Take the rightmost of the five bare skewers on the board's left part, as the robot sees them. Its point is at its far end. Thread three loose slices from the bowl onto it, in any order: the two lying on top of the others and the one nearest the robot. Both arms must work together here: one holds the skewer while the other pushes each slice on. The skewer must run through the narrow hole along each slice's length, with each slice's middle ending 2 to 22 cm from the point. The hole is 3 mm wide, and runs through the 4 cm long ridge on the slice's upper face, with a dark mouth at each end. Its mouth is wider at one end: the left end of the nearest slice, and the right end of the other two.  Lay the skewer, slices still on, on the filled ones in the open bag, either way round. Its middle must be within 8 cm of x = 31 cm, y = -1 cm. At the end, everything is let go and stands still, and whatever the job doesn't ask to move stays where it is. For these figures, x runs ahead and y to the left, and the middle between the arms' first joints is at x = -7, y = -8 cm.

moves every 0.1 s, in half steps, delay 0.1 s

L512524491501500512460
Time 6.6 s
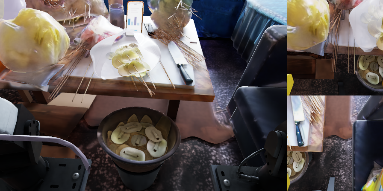C543 R570519352500589546600501499094 L437517356502588547600499499094

L526550481503502526460
L543582460508502546460
L546594447514496561469
L540606438514490571481
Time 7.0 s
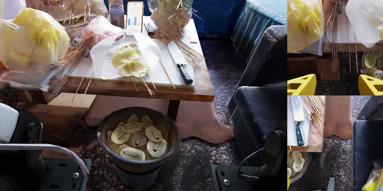C543 R570519352500589546600501499094 L448532350492588547598517486029

L528608447520482575495
L524606457529478579500
L528598464539480577500
L532598471543482571500
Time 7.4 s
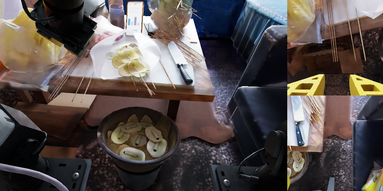C543 R570519352500589546600501499094 L458557338457577547579557479025

L541600477548486564500
L531606492547488546500
L521616501542492528500
L502594514535494507500
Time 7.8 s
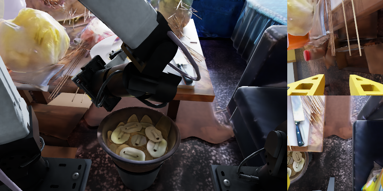C543 R570519352500589546600501499094 L463576333433552553554583486025

L492570519525498500500
L494528516518500497500
L497504513513502501500
L499496511510502499500
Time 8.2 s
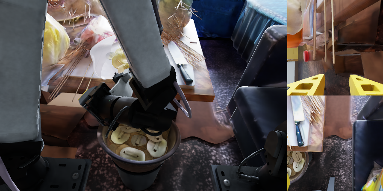C543 R570519352500589546600501499094 L462588334431545557552585495025

L499496511508500500500
L498496509508500500500
L500496508508500500500
L500496508
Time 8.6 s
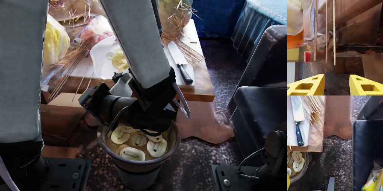C543 R570519352500589546600501499094 L462588335432544558552585497025

L502498506
L501498504
hold
hold
